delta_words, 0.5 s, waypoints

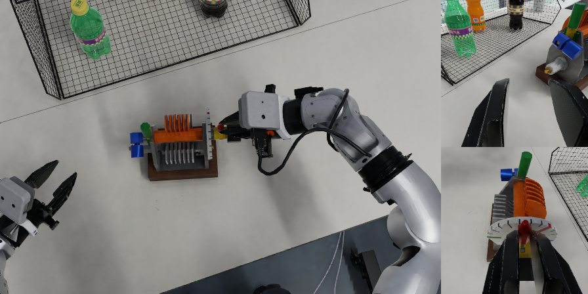R 9 750 280, -87 49 4, -5 -17 98, 9. L -250 792 220, 53 20 82, 84 0 -54, 33. Camera 917, 0 95 31, 100 0 0

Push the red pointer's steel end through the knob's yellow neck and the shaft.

R right 1 down 7 away 3 tipaway 0 close 9 L right 1 down 1 away 1 tipaway 0 close 1
